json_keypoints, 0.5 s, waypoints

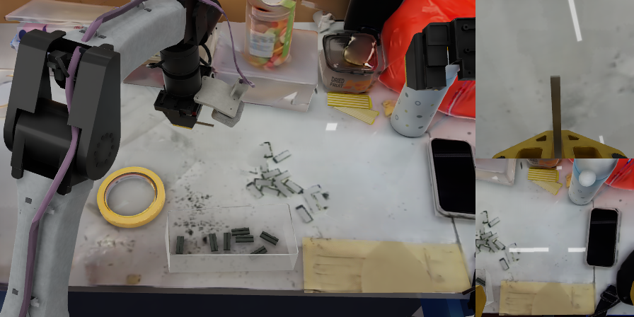R 275 -273 313, 49 0 -87, 1 -100 1, 94. L 424 65 54, 4 -2 -100, -96 27 -5, 3. Camera -119 -1 707, 58 -2 -82, -2 -100 2
{"right": {"points": [216.5, -273.0, 417.7, 274.6, -216.1, 312.5, 276.1, -330.5, 313.7]}, "left": {"points": [419.3, 66.5, 173.8, 413.2, 67.8, 53.4, 435.7, 61.4, 54.5]}}

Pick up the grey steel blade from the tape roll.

{"left": {"points": [433.3, 49.8, 135.9, 424.7, 57.1, 16.1, 439.7, 43.8, 15.8]}}
